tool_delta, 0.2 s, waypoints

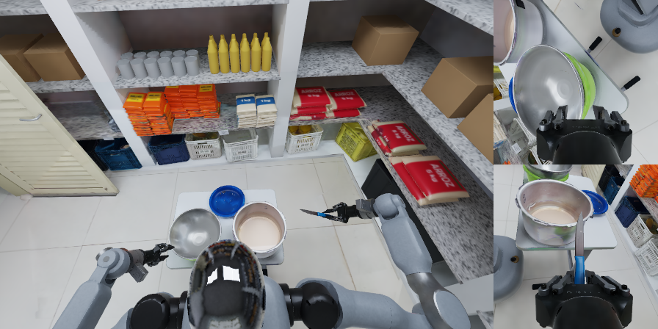R 359 995 482, -61 75 26, 13 -23 97, 20. L -368 1039 325, 35 85 40, -56 53 -63, 48. Camera 1205, -1 78 63, 100 2 0

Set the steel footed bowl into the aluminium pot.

R500500500500500500480 L500500521499501500495
